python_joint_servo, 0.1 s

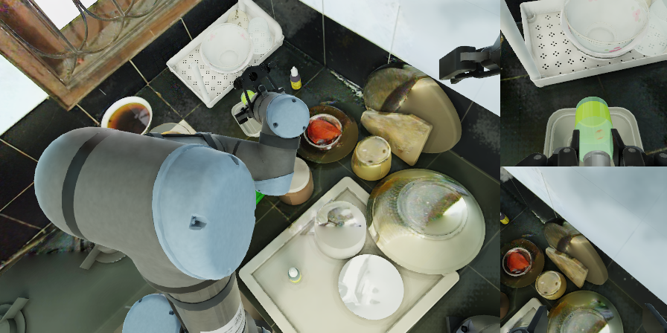R joints -42 -54 -110 -89 72 45, 362 -226 419, 42 0 -91, 0 -100 0, 88. L joints -103 -111 -129 4 121 -36, 550 186 106, 59 40 -70, 55 -84 -1, 31. Camera 11 -17 887, 41 22 -89, 8 -97 -21
right.servo_j([-0.732, -0.950, -1.914, -1.548, 1.253, 0.792])
right.gripper.move(0.088)
left.servo_j([-1.793, -1.939, -2.245, 0.074, 2.116, -0.631])
left.gripper.move(0.031)

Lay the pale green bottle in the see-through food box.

left.servo_j([-1.801, -1.940, -2.249, 0.083, 2.127, -0.656])
left.gripper.move(0.000)
